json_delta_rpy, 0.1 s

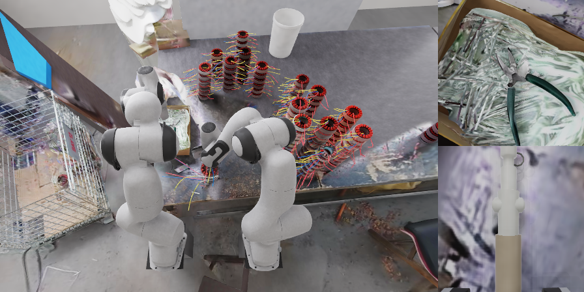R 442 27 28, 0 0 -100, 33 -94 0, 44. L 599 293 234, -1 0 -100, -87 -50 1, 37. Camera -159 -18 1218, 48 0 -88, 0 -100 0

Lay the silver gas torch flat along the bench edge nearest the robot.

{"right": {"position": {"x": 0.0, "y": -0.5, "z": -4.1}, "grip": 0.58}, "left": {"grip": 0.46}}
